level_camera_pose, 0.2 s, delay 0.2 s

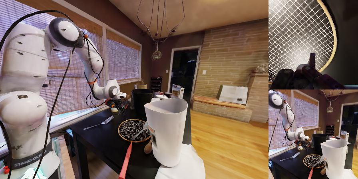R -114 406 752, 22 96 15, -64 3 76, 79. Camera 510, 0 21 98, 100 -1 0
R471601438522596515436503576079

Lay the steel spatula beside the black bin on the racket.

R452599438529593521442500581083
